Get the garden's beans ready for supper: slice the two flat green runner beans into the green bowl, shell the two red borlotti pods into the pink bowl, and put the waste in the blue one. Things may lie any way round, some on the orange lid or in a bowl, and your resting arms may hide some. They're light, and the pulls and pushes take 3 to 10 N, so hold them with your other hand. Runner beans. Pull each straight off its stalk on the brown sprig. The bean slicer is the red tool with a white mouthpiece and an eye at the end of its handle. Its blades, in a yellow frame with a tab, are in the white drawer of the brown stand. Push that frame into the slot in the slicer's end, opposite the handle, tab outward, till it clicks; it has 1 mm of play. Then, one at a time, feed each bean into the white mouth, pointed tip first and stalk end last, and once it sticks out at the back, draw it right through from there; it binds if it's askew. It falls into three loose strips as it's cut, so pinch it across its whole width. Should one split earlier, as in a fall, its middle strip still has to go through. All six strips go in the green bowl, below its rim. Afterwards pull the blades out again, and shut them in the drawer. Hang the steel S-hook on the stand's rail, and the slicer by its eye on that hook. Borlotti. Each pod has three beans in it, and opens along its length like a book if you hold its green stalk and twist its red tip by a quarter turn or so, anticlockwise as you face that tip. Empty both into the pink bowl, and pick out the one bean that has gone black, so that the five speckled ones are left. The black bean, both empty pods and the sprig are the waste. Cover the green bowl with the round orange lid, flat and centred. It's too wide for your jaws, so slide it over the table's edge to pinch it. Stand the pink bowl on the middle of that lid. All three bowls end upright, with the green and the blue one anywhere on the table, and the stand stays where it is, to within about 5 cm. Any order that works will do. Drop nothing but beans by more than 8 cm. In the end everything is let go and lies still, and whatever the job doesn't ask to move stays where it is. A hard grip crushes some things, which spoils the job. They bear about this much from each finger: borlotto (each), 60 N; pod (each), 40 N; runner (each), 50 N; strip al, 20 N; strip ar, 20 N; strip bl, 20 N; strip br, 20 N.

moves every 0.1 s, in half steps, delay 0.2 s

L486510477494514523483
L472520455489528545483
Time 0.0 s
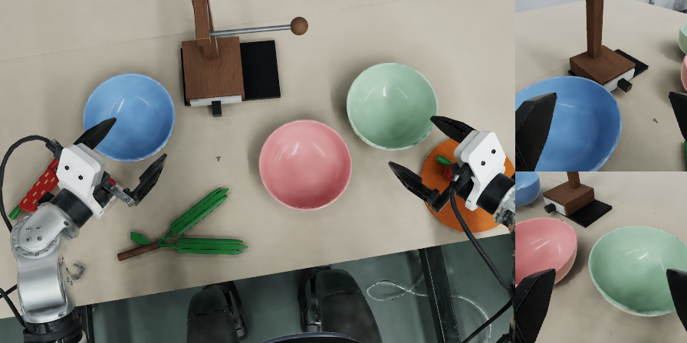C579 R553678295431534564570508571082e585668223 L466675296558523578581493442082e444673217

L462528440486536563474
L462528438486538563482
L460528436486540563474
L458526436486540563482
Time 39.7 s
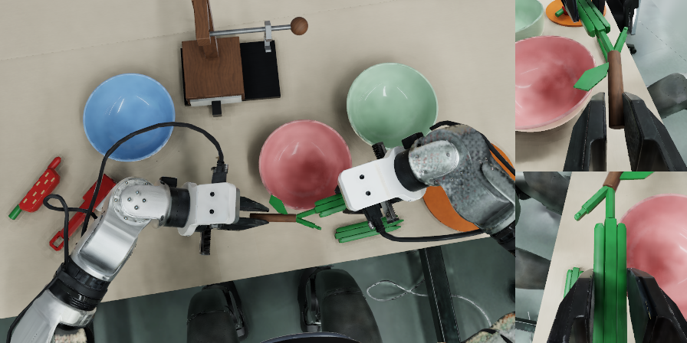C579 R532681275440578481470501595022e586643248 L506680267591541496498495400011e441663231

R517498508 L490498497
R515500508 L492498497
R517500508 L490498497
R519500508e505482494 L488498497
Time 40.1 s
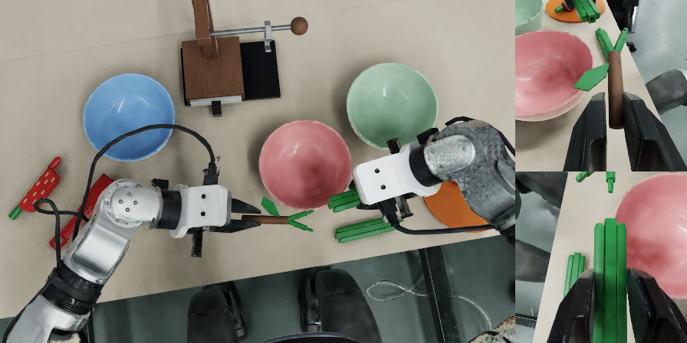C579 R536682276440578481471501596022e587642247 L504680267591541496498495400011e440662230

R521498510e504480496 L488498497
R514500503 L490500497
R504502500 L492500499
L494500499
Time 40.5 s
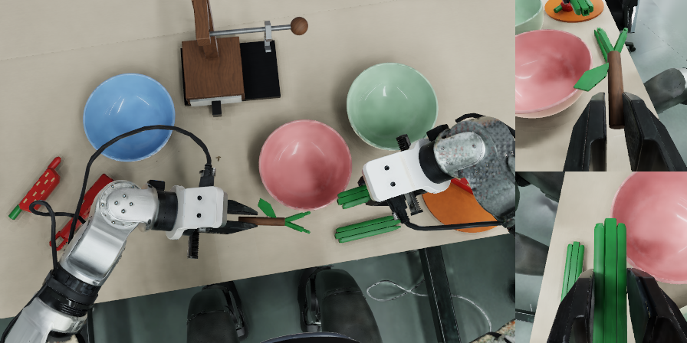C579 R539682277441579481471501596022e587641246 L503680266591541496498495400011e440662229

L496500500
hold
hold
hold
hold
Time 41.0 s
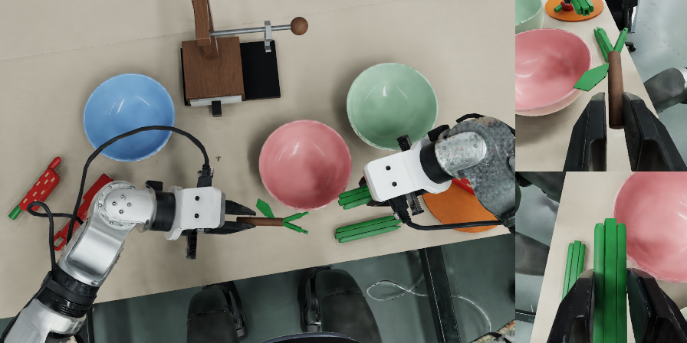C579 R539682277441579481471501596022e587641246 L502680266591541496498495400011e440662229

hold
hold
R540520498498530502500
R581544494492560503500
R568556501496578500500
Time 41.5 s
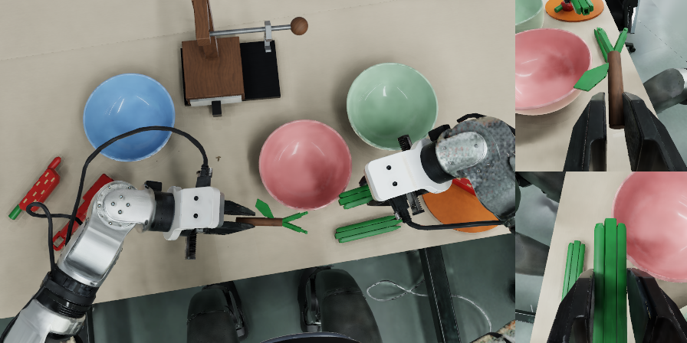C579 R541683278440578485476501597022e588639244 L502680266591541496498495400011e440662229

R520552520506578501500
R492558521506564497500
R491570513503552494500
R493564505500530496500
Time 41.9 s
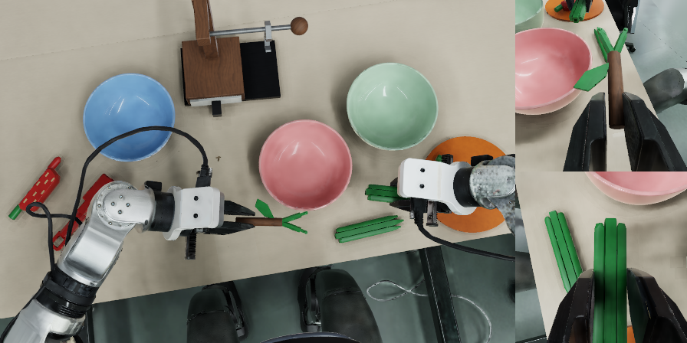C579 R550693279440579513522501597022e591637237 L502680266591541496498495400011e440662229

R499556494496514498500
R503532494498502498518
R505520494498500496518
R503510494498498498511
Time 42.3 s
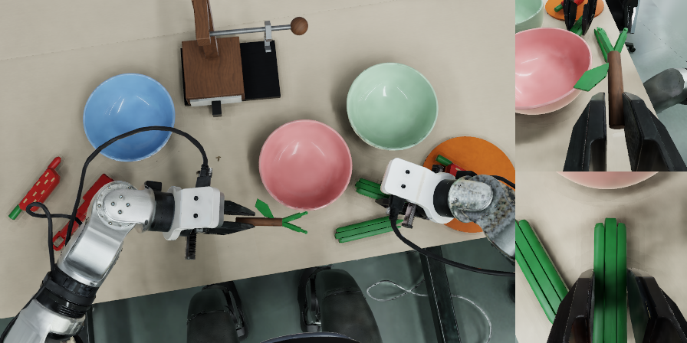C579 R548702280443579521535500594028e591641237 L502680266591541496498495400011e440662229

R501508492
R501508494
R501508494
R503506494
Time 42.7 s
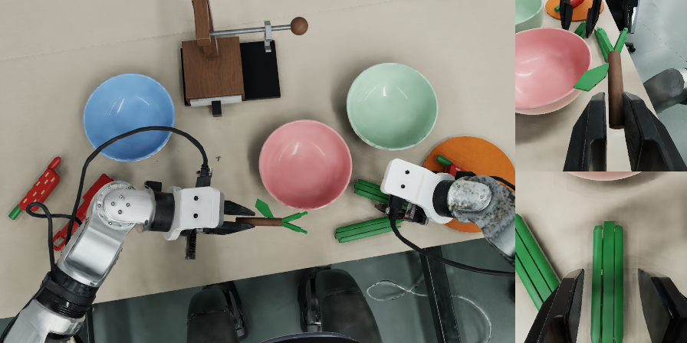C579 R548702280443580521535500594039e591642237 L502680266591541496498495400011e440662229

R501504494
hold
hold
hold
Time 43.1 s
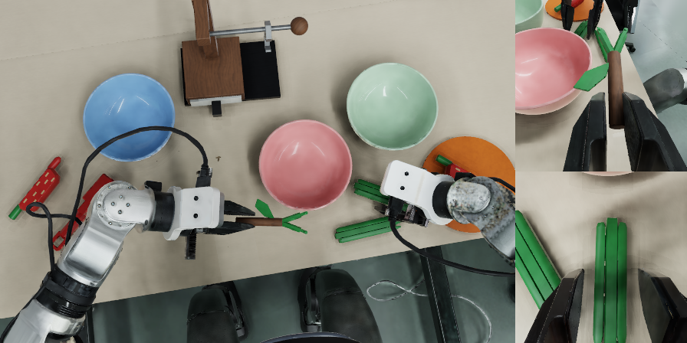C579 R549703280444580521534500594039e591641237 L502680266591541496498495400011e439661228

hold
R506472499 L459492530491474507500
R512442497 L418486560482448514500
R500422502506496525507 L389482581474430520500
R481422508509490547507 L389482585472428519500
R468430521517484568514 L389488583472428523500
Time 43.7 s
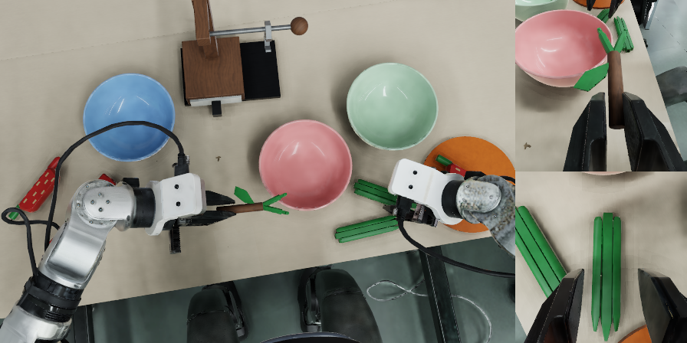C579 R551696279443580520534500594042e592639236 L491679274586549513522487403011e437656227

R469434533525486573510 L390496579471428525500
R470432535531494575510 L392508574469428529500
R477424534533504574505 L393518568465428529500
R484410537537516570500 L391528564465426533500
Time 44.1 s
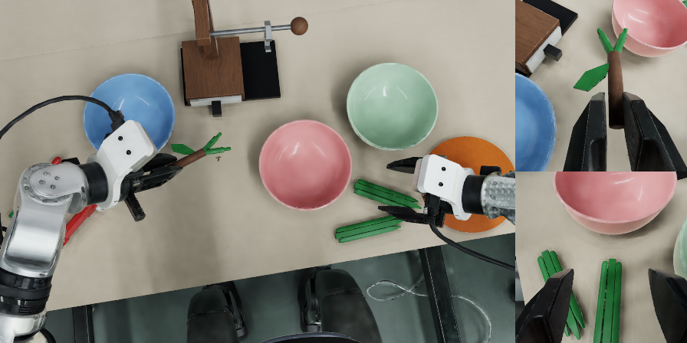C579 R545688281414548520525505597057e592642233 L474676289567564537561480423011e437649231

R488404535539526568500 L389534561462426534500
R495428526530520543500 L422528536474450524500
R496456516518512522500 L453522511484474515500
R497476508507502507500 L478514498493492507500
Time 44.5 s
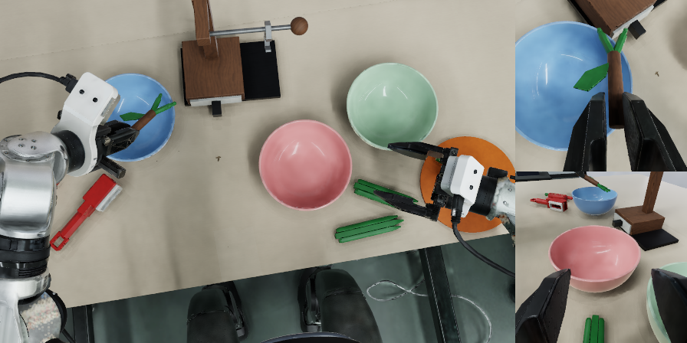C579 R543676286407509536536498593059e592649231 L460679301540580545588481456011e440645239

R498486504 L490504501
R500490504e500506496 L492502503
R500490504 L496498504
R500494502 L496498504
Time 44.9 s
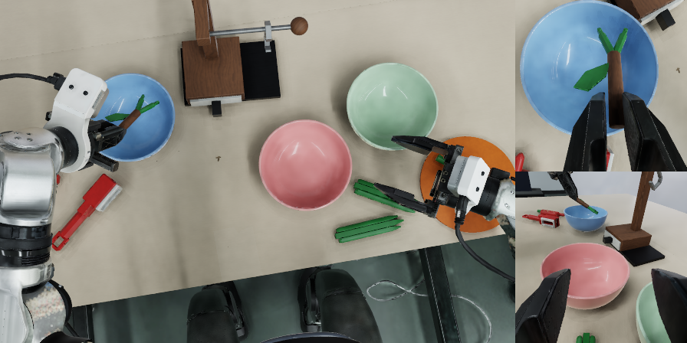C579 R543674287407506537537496593059e592650231 L457681301537582543589481459011e441645241

hold
hold
hold
L502516502
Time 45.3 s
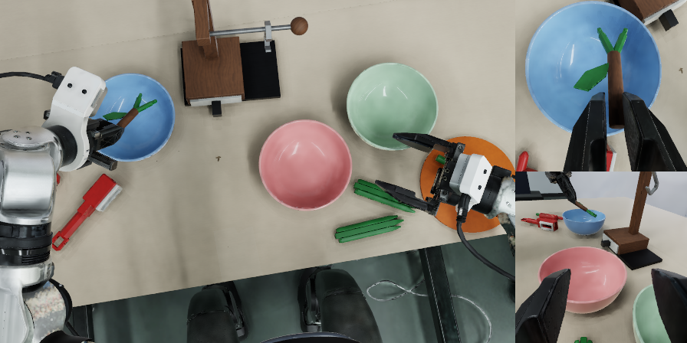C579 R543673287407505537537496593059e592650231 L457681301536583543590482460011e441645241

L502530502
L500532502
L498524504
L500520504
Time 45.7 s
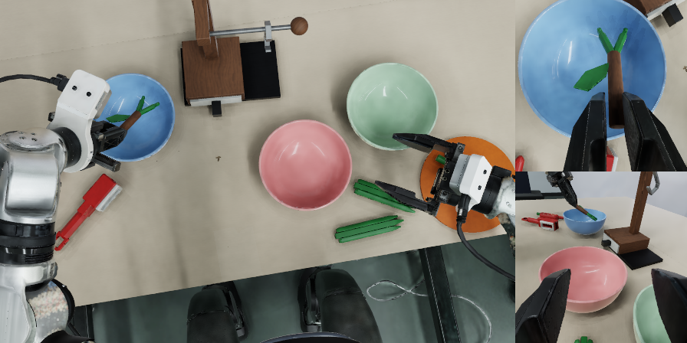C579 R543673287407506537537496593059e592650230 L457685301536583543590482460011e441646241

L500522504
L498518502
L498516502
L498516502
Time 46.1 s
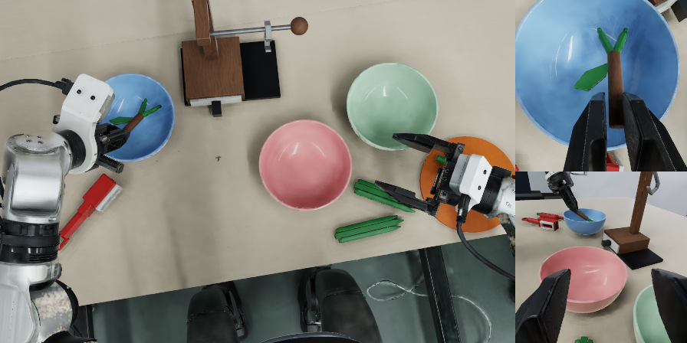C579 R543673287407505537537496593059e592650230 L457688301536583543590482459011e442649241

L498516502
L498514500
L498508500502500500514
L500502500502500500514
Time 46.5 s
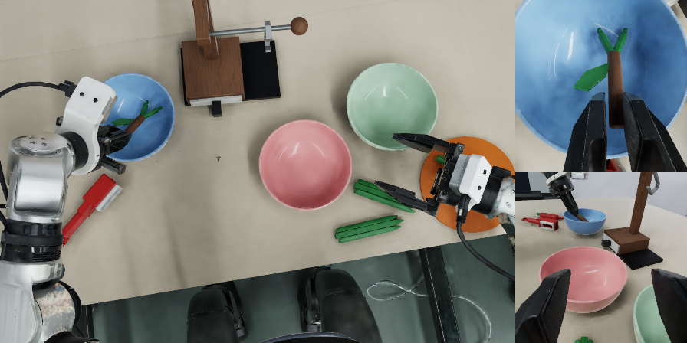C579 R543673287407505537537496593059e592650230 L457691301536583543590482459011e442650241

L500500500502500500510
hold
hold
hold
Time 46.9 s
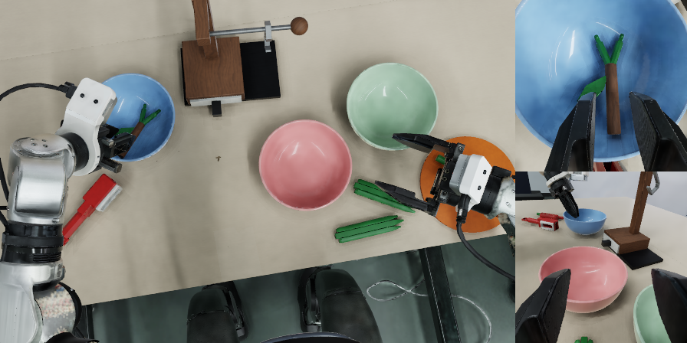C579 R543673287407505537537496593059e592650230 L457691301535583544590483459024e442650240

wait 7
L496470496
L491440491
L459448466500504504500
L433478443499510508500
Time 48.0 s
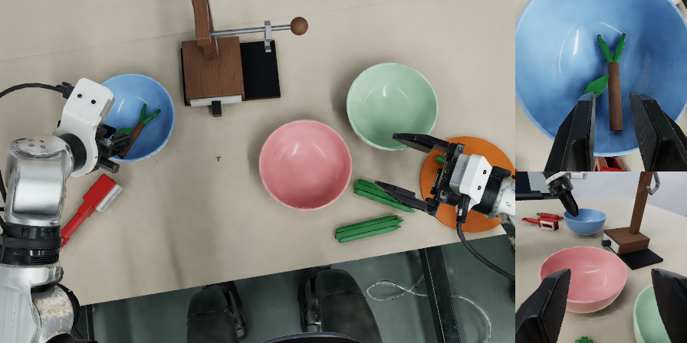C579 R543673287407505537537496593059e592650230 L455686301534582545590485460024e440649238

L405512426499516514500
L401524428498522518500
L387530426487522525500
L379530428479522530500
